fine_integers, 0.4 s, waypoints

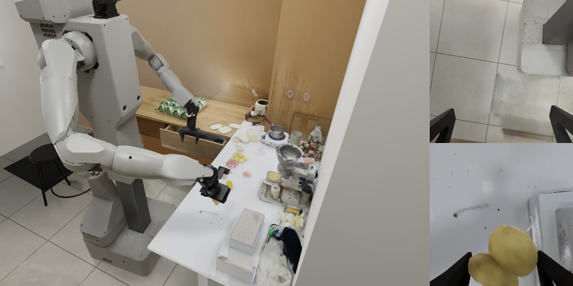R 670 -233 207, 8 42 -90, 98 -18 0, 61. L 301 282 82, 2 -42 -91, -100 -6 1, 89. Base. Camera 916 -983 1026, -27 78 -56, 94 33 0
67017,-23283,20673,-21704,-18001,-4832,6069,30050,28226,8198,20408,-19267,4420,8924,0,0,0

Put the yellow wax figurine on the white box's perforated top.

67016,-23256,20670,-21710,-17990,-4807,2020,30055,28248,8204,20438,-19256,4411,8924,1891,440,-188
